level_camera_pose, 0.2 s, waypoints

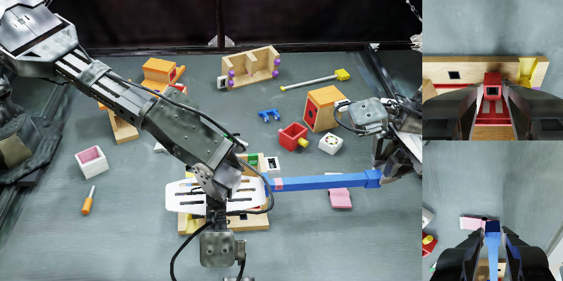R 283 499 425, -25 97 -2, 7 0 -100, 21. L -8 543 381, -1 97 26, -100 0 -5, 20. Camera 586, -2 70 72, 100 3 0
R571625356475597498507500400021 L498636345499597526400500495020

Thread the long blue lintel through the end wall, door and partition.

R573625357475597499507500400000 L498636345497596527400499495000
